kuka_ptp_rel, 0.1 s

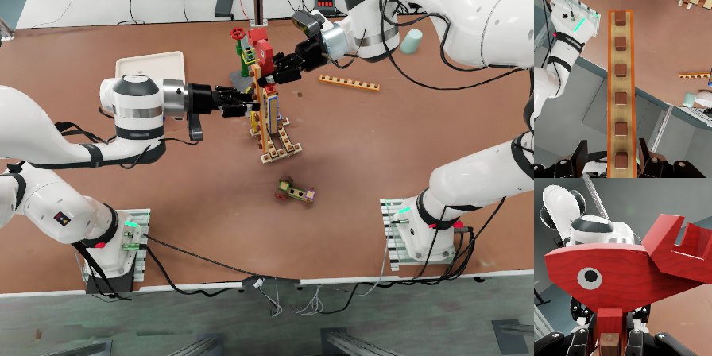R joints 9 -9 30 -133 95 108 -98, 277 4 424, -35 92 -17, 86 25 -44, 31. L joints -39 -27 -18 -152 -125 144 -77, 239 25 382, 11 -95 -29, 87 23 -44, 57. Camera -257 11 1030, 39 -1 -92, -5 -100 -1

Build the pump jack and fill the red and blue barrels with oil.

R: PTP_REL {A1 -0.01, A2 -0.14, A3 -0.03, A4 -0.08, A5 0.05, A6 0.03, A7 0.01}
R: GRIP(0.0)
L: PTP_REL {A1 -0.03, A2 -0.03, A3 0.04, A4 -0.05, A5 0.04, A6 -0.04, A7 -0.04}
L: GRIP(57.6)
